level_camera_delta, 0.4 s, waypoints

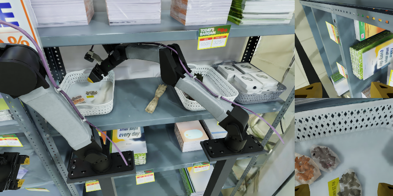R -275 414 750, -82 57 -4, 0 7 100, 58. L -399 516 309, 3 86 50, 3 -50 86, 39. Camera 521, 0 59 81, 100 0 0

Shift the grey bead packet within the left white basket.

R500500501500500500501 L500500500500500500501
